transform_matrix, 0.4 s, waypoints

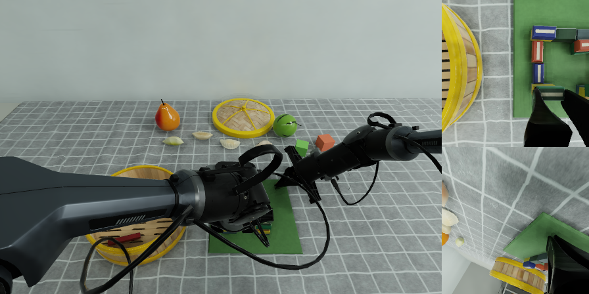R 382 -130 19, 10 60 -79, -89 -30 -34, 0. L 262 1 48, 31 1 -95, -2 -100 -2, 31. Camera 4 27 507, 73 -1 -68, -1 -100 0
right matrix: 0.443 -0.891 0.100 0.382 -0.740 -0.300 0.602 -0.130 -0.507 -0.340 -0.792 0.019; gripper: 0.000
left matrix: 0.951 -0.021 0.309 0.262 -0.027 -1.000 0.015 0.001 0.308 -0.022 -0.951 0.048; gripper: 0.031

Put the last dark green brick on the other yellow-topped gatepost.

left matrix: 0.954 -0.015 0.300 0.263 -0.021 -1.000 0.019 0.003 0.300 -0.025 -0.954 0.044; gripper: 0.025
